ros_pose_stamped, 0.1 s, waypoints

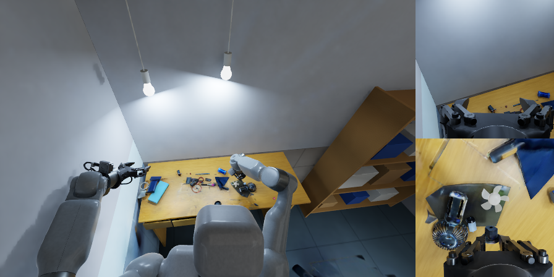R 635 -247 76, 23 -25 -94, 79 61 3, 23. L 415 334 517, 78 -23 -59, -26 -97 3, 89. Camera -84 11 1212, 70 0 -71, 2 -100 1
right_pose: {position: {x: 0.6347, y: -0.2467, z: 0.0756}, orientation: {x: 0.435, y: 0.884, z: -0.063, w: 0.161}}
right_gripper: {position: 0.0235}
left_pose: {position: {x: 0.4145, y: 0.3343, z: 0.5174}, orientation: {x: 0.885, y: -0.108, z: 0.448, w: 0.072}}
left_gripper: {position: 0.0894}

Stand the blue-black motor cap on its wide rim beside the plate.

right_pose: {position: {x: 0.6313, y: -0.2479, z: 0.0802}, orientation: {x: 0.453, y: 0.878, z: -0.043, w: 0.151}}
right_gripper: {position: 0.0205}
